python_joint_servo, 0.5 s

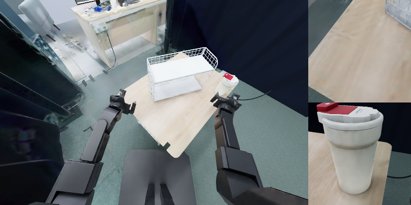R joints -3 8 -15 -74 -10 -12 -4, 570 -430 100, 87 -47 -15, -47 -88 0, 99. L joints -5 -13 -7 98 3 -10 -33, 535 193 112, 82 -19 -54, -32 -94 -16, 100. Torso joints 60. Base. Camera 220 25 625, 50 0 -87, 1 -100 0
right.servo_j([-0.046, 0.142, -0.254, -1.283, -0.174, -0.201, -0.064])
right.gripper.move(0.099)
left.servo_j([-0.079, -0.228, -0.122, 1.709, 0.061, -0.180, -0.582])
left.gripper.move(0.100)
torso.move(0.060)
base.move(0.000, 0.000, 0.000)

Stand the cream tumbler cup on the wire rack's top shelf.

right.servo_j([-0.112, 0.161, -0.254, -1.191, -0.177, -0.190, -0.097])
left.gripper.move(0.099)
